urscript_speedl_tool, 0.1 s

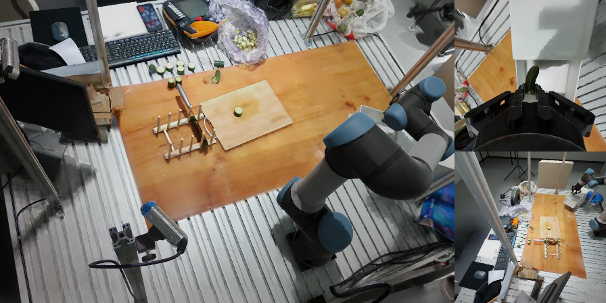R 795 1135 768, 7 97 24, -26 25 -93, 22. Camera 1348, 14 88 44, 99 -16 0

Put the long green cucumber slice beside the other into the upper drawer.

speedl(in_tool([-0.002, 0.014, 0.050, 0.00, 0.00, 0.00]), a=5)
rq_move(188)
